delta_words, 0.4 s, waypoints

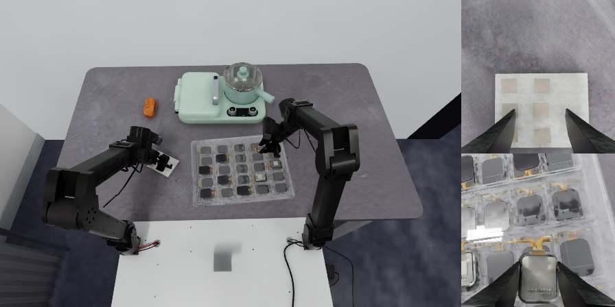R 135 853 491, -55 83 -10, 4 14 99, 33. L -259 873 447, 18 91 37, 89 1 -46, 45. Camera 916, 1 88 48, 100 -2 0

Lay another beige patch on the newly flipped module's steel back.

R right 11 down 7 near 1 tipaway 4 ccw 6 tipright 4 close 7 L right 1 tipaway 0 open 1
